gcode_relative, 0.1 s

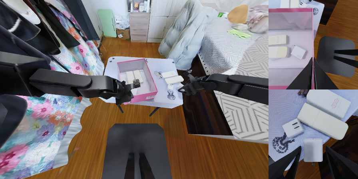R 488 -313 22, 33 29 -90, 66 -75 0, 68. L 386 37 95, 11 -55 -82, -98 -19 -1, 2. Base. Camera 220 24 472, 49 0 -87, 0 -100 0

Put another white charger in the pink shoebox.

T1 G91 G1 X0.0 Y0.0 Z0.0 A0.0 B-0.1 C0.3 S27.4
T2 G91 G1 X0.0 Y0.0 Z0.0 A0.0 B0.0 C0.0 S0.0
